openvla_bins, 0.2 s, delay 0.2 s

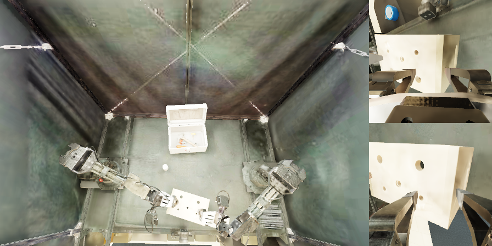R 99 456 852, -43 9 90, 86 35 37, 55. L -63 410 874, 48 53 70, -83 2 56, 54. Camera 1137, 1 -44 -90

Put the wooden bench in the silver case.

131 105 132 129 127 122 255 127 106 129 129 125 124 243
